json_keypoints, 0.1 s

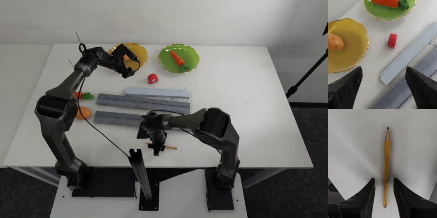R 138 -42 14, -4 -18 -98, 99 -16 -1, 31. L 460 125 186, 46 -38 -80, -73 -68 -10, 71. Camera -195 -36 889, 52 -2 -85, 0 -100 2
{"right": {"points": [142.2, -20.2, 131.8, 112.5, -37.4, 14.0, 162.9, -45.7, 13.5]}, "left": {"points": [404.0, 171.2, 281.9, 426.5, 94.4, 181.5, 492.9, 156.3, 190.4]}}

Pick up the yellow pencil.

{"right": {"points": [144.0, -19.6, 128.6, 114.7, -35.9, 10.7, 164.3, -44.8, 10.3]}, "left": {"points": [458.8, 130.3, 226.3, 461.9, 50.7, 125.9, 536.7, 101.1, 128.8]}}
